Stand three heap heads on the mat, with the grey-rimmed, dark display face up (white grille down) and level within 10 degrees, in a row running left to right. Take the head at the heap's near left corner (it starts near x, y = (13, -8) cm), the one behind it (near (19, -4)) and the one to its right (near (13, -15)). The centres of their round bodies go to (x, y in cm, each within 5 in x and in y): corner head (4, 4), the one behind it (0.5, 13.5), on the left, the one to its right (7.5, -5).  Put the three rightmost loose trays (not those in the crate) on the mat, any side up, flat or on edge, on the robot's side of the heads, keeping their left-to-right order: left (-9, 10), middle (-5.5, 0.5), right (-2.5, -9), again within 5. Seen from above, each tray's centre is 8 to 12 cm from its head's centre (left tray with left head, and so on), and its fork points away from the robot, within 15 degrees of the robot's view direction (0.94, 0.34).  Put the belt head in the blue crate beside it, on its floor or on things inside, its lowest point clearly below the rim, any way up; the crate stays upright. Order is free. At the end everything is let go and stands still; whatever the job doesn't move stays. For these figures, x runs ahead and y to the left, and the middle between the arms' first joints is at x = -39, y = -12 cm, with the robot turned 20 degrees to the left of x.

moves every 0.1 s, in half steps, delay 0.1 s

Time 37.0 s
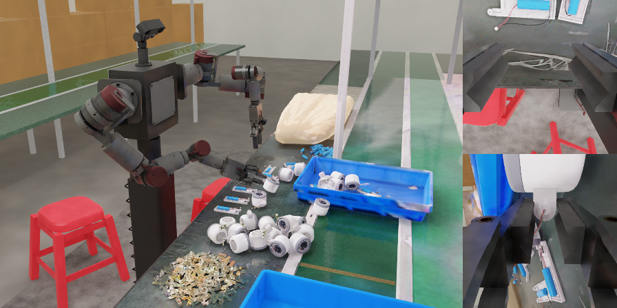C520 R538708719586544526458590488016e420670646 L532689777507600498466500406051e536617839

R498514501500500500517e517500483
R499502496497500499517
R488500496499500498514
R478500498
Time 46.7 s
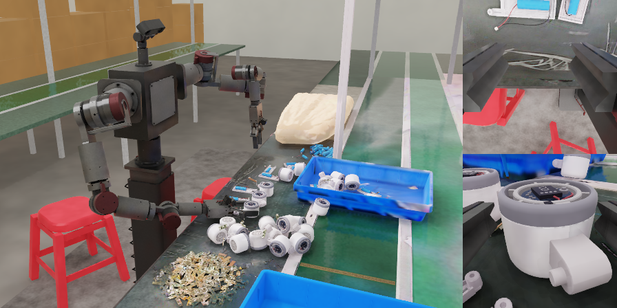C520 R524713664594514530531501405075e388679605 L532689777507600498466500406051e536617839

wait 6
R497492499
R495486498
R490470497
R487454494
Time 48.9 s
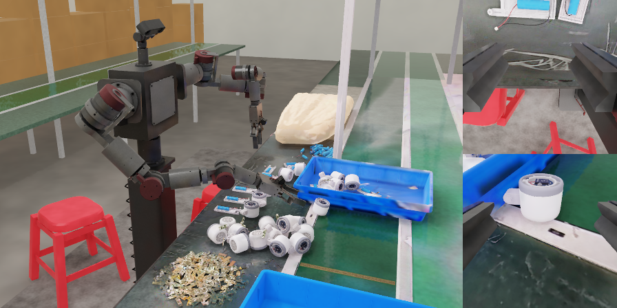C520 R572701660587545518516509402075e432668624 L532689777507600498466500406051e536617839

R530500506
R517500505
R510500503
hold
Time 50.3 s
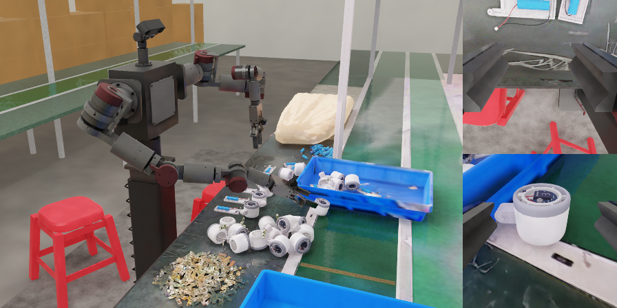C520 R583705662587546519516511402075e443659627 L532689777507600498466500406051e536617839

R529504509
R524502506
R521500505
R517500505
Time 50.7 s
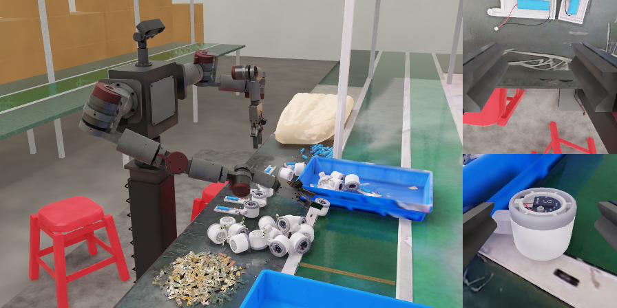C520 R588708664587546520517510402075e450652629 L532689777507600498466500406051e536617839

R514496503
R508496504
R506498504
R503500501503500501460
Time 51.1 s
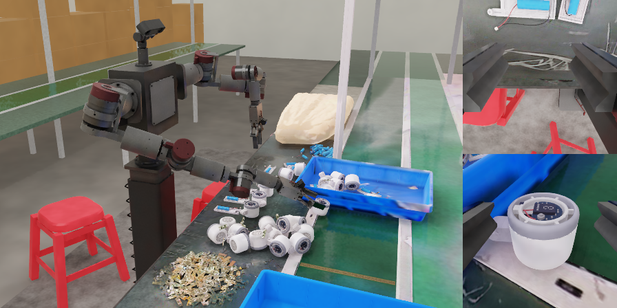C520 R590708664587546519516511402075e452649632 L532689777507600498466500406051e536617839

R503498503503500501460
R503498501500502500461
R501500502500500500470
R500500500500500500470
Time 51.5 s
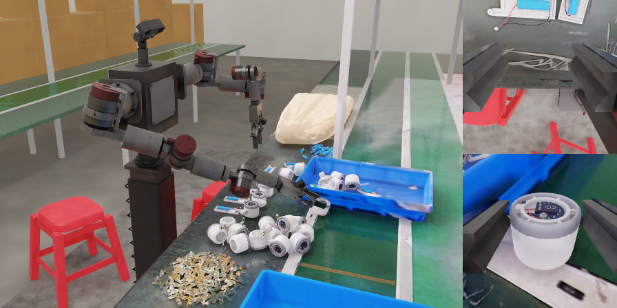C520 R590707664587546519516511402056e453648633 L532689777507600498466500406051e536617839

R499500498500500500470
R501498491497500499490
R504496482495500498490
R507490466490500497490
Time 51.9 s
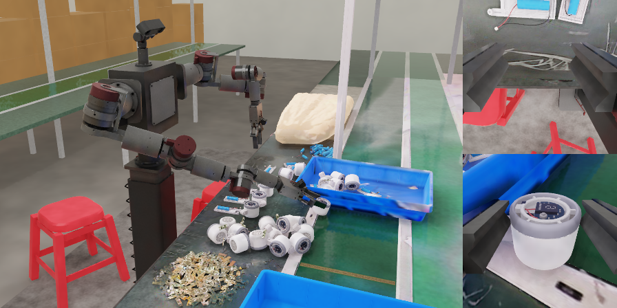C520 R590707664587545519516510402056e453649632 L532689777507600498466500406051e536617839

R510484452485500495490
R509470454485500495490
R505460468489500493490
R504442477493500492490
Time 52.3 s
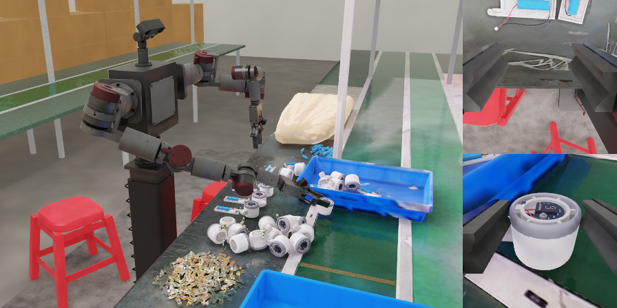C520 R592702657588544516517503401056e452650627 L532689777507600498466500406051e536617839

R500434487497500492490
R500428494499500492490
R499428496499500492490
R499446498499500492490e488510507
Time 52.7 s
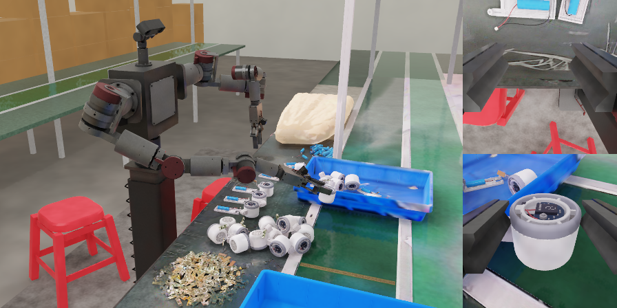C520 R592687655591539516517501401056e449653624 L532689777507600498466500406051e536617839

R500466500e491506510
R497486503
R500496504
hold
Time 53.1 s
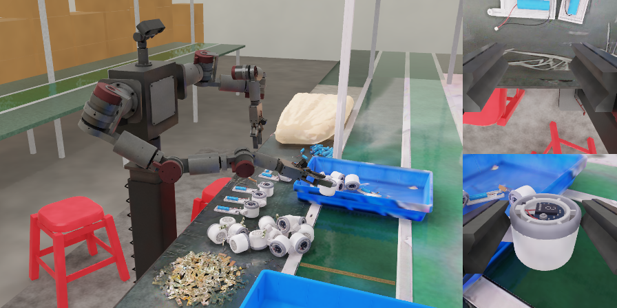C520 R592681655592536515516500401056e448654625 L532689777507600498466500406051e536617839

hold
hold
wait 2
R497498514500498500490
R495498527502496499490
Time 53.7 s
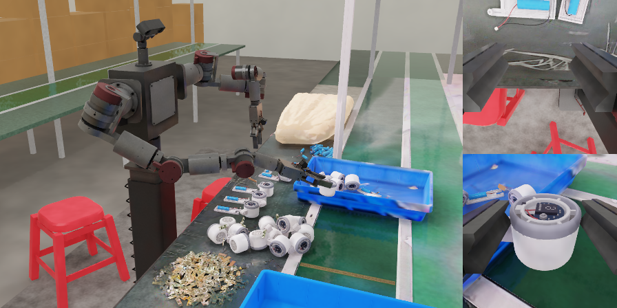C520 R592682655592536515516500401056e448654625 L532689777507600498466500406051e536617839

R488498555501490497490
R484498578499488498490
R482498596500488500490
R480496603502486499490
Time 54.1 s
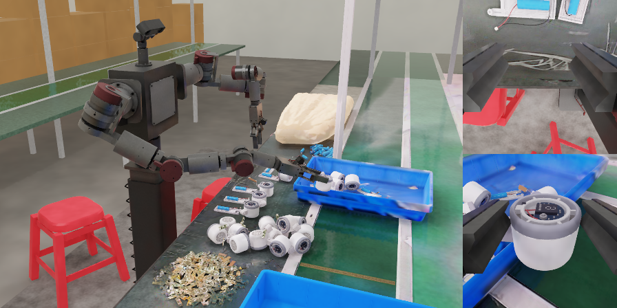C520 R590681667591535521523500403056e447654628 L532689777507600498466500406051e536617839

R481494605502484499490
R480496603500484500490
R485508587500488500490
R488524571499490503490
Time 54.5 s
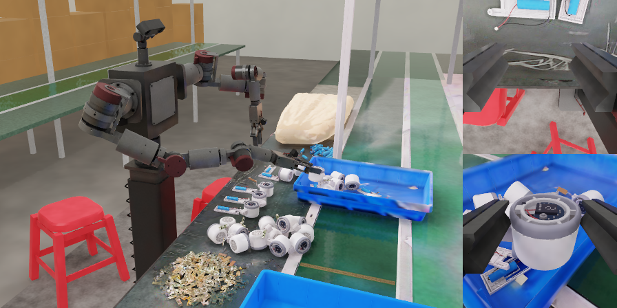C520 R586681687588535531533500406056e448653634 L532689777507600498466500406051e536617839

R493536539500494504490
R498540518500498506490
R500546504498500507490
R501542502498500505490
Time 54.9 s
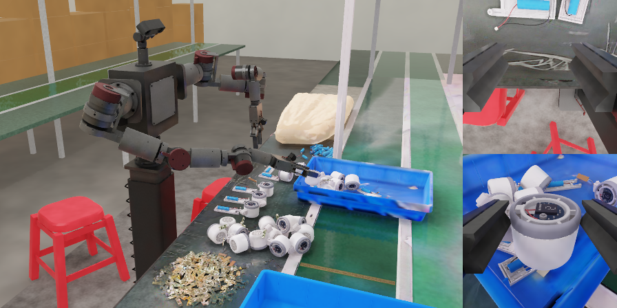C520 R585689694586539534536500407056e449650638 L532689777507600498466500406051e536617839

R502536499498502505490
R501532502500502506490
R500518504
R501508502
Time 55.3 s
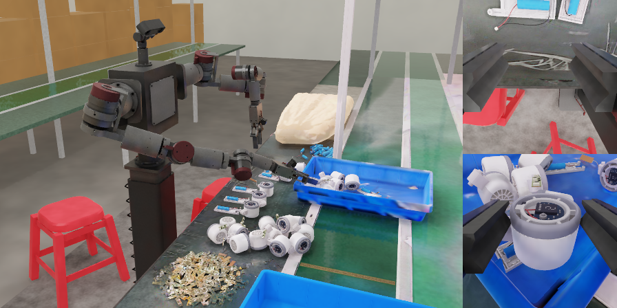C520 R585697694584543533536500407056e451647640 L532689777507600498466500406051e536617839

R500504500500500500514
R500502500500500500509
R500500500500500500507
hold
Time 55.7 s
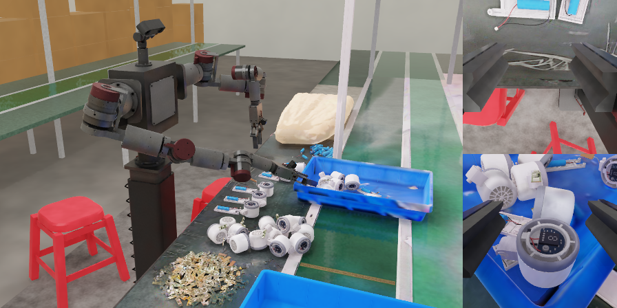C520 R585698695584543533536500407064e451647641 L532689777507600498466500406051e536617839

hold
hold
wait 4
R500496500
R500490500
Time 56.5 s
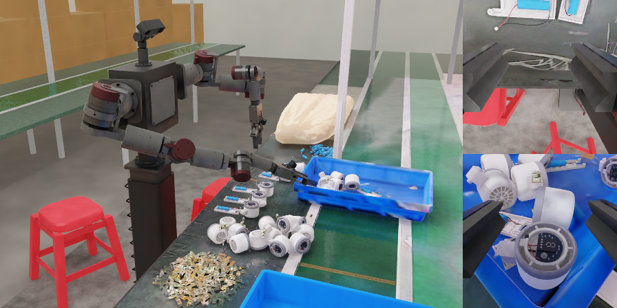C520 R585697695584543533536501407064e451647641 L532689777507600498466500406051e536617839

R500472500
R499462498
R492462490
R483464489
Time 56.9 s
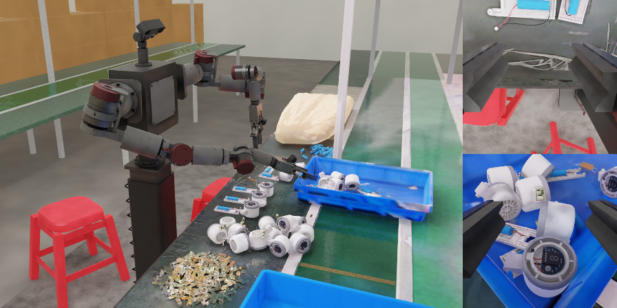C520 R584691696584542533536501407064e450648639 L532689777507600498466500406051e536617839

R478474487496500501516
R476476487498500501516
R481484490498500501512
R486494492
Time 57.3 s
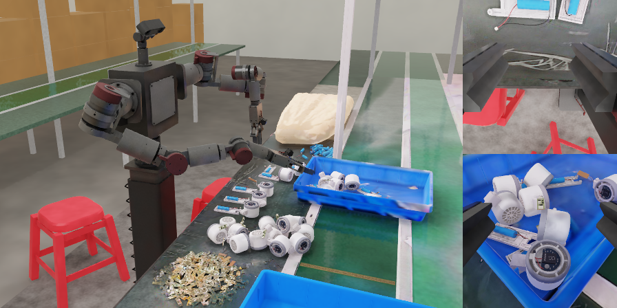C520 R580684694584543533536500407078e447653637 L532689777507600498466500406051e536617839

R494498496
hold
hold
hold
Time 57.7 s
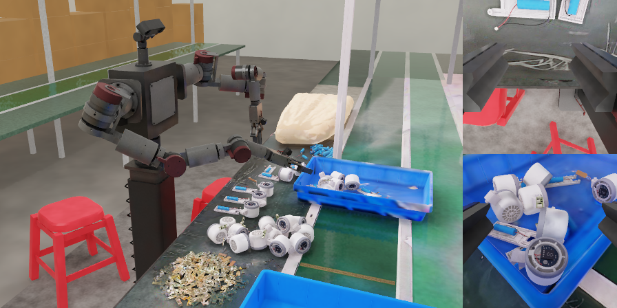C520 R579684693584543533536500407079e446654636 L532689777507600498466500406051e536617839

hold
hold
hold
hold
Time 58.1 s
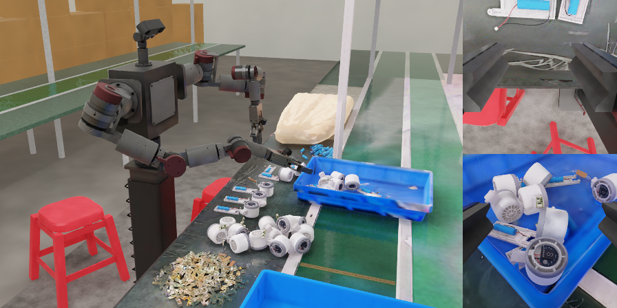C520 R579684693584543533536500407079e446654636 L532689777507600498466500406051e536617839

hold
hold
hold
hold
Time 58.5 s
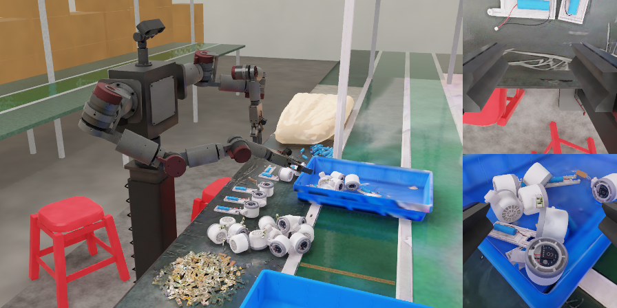C520 R579684693584543533536500407079e446654636 L532689777507600498466500406051e536617839

hold
hold
hold
hold
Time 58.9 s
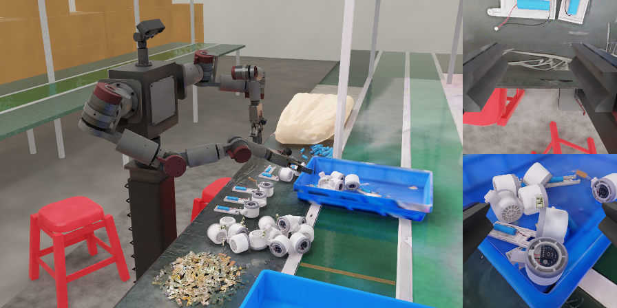C520 R579684693584543533536500407079e446654636 L532689777507600498466500406051e536617839

done
